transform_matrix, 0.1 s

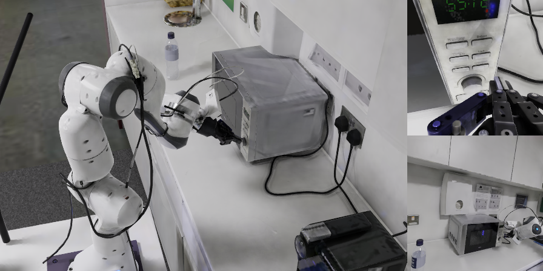R 250 -486 123, -14 -83 -54, -99 17 -1, 0. Camera -1075 4 1201, 77 -21 -60, -26 -96 0
matrix: -0.098 -0.985 -0.141 0.250 -0.526 0.171 -0.833 -0.486 0.845 -0.008 -0.535 0.123; gripper: 0.000

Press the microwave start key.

matrix: -0.068 -0.991 -0.116 0.265 -0.522 0.134 -0.843 -0.498 0.850 0.003 -0.526 0.122
